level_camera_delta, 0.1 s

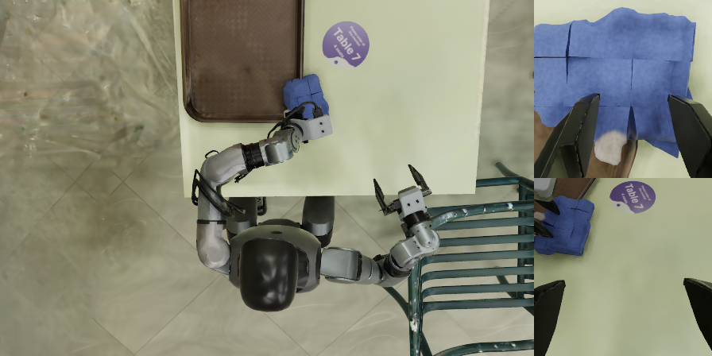R 262 1166 -272, -34 58 74, 93 7 37, 82. L 54 1304 -155, 30 94 19, 24 12 -96, 49. Camera 1361, -3 97 -23, 100 3 0

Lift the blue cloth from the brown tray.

R500500500 L502503502502500500501
